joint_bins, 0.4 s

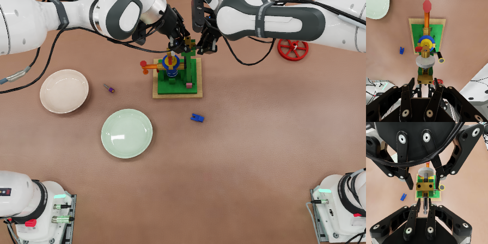R joints 26 19 15 -107 19 136 -63, 482 -45 227, -4 37 -93, 100 2 -4, 27. L joints -2 23 -45 -108 -11 145 -124, 483 2 262, 1 -51 -86, 100 2 0, 60. Camera -66 13 1039, 33 1 -94, -2 -100 -2

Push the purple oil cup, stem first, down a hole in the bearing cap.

128 128 128 128 128 128 128 78 128 128 128 128 128 128 128 173
